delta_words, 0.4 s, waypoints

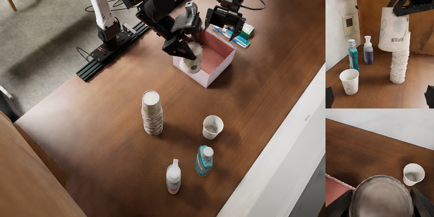R 93 555 484, 76 61 -23, -30 1 -95, 54. L 194 621 616, -44 2 -90, -90 -2 44, 91. Camera 871, 0 89 46, 100 0 0

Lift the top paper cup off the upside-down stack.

R right 67 down 18 away 76 ccw 20 tipright 1 close 6 L right 0 tipaway 0 open 1
